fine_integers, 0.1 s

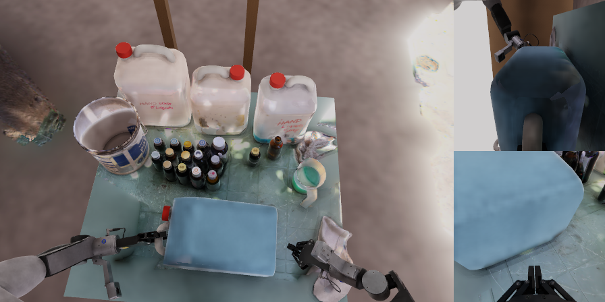R 289 -220 87, 37 77 -52, 90 -44 0, 0. L 285 176 123, 25 -97 3, 1 -3 -100, 24. Camera 146 -30 1109, 41 3 -91, 8 -100 0
28852,-21952,8739,-20098,-12472,-11206,0,28492,17639,12269,-2643,20488,-21173,2409

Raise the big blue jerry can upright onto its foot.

29030,-21319,8302,-19969,-12614,-11130,0,28391,17347,11878,-2641,20655,-21086,0
